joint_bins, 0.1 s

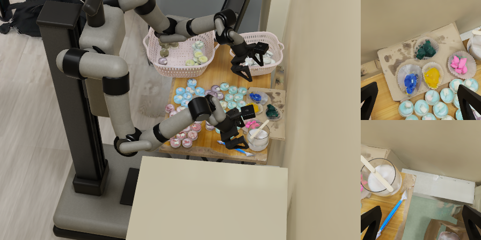R joints -10 20 4 -130 47 89 19, 563 -181 184, 65 17 -74, 26 -97 1, 89. L joints -15 18 -5 -124 48 89 19, 572 129 180, 59 -23 -77, -36 -93 0, 89. Torso joints 580. Base. Camera 562 -1405 1782, -11 61 -78, 98 17 0

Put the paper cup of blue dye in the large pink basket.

128 128 128 128 128 128 128 255 128 128 128 128 128 128 128 252 128 130 128 128
